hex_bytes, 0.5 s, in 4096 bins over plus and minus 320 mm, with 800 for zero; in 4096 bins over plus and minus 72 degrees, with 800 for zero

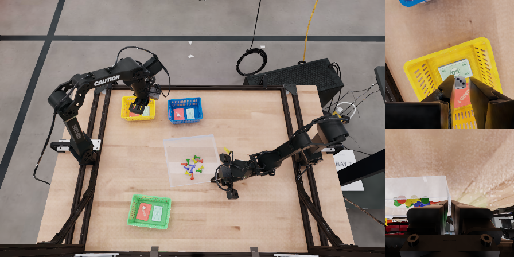R 79 1003 218, -77 63 -12, 13 -2 -99, 2. L -207 932 546, 5 100 1, -26 2 -97, 10. Camera 1036, -1 91 41, 100 1 0

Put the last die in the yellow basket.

800800800800800800FFF65B8027C37DB7C2788FFF
